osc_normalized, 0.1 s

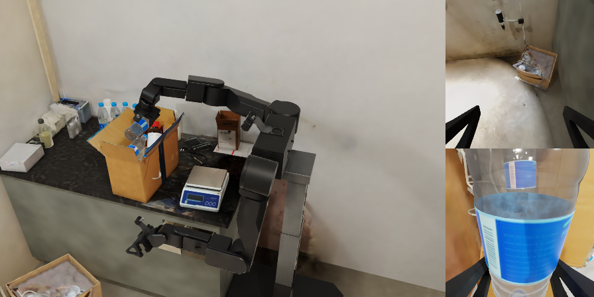R 763 -177 333, 32 -9 -94, 94 -6 33, 60. L 614 274 24, 84 11 -52, 3 -99 -16, 99. Base. Camera -107 1257 1301, 26 -78 -56, -95 -32 0

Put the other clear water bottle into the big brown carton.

[-0.031, 0.079, -0.152, -0.053, 0.082, 0.043, -0.11, 0.000, 0.000, 0.000, 0.000, 0.000, 0.000, -0.98, 0.000, 0.000, 0.000]
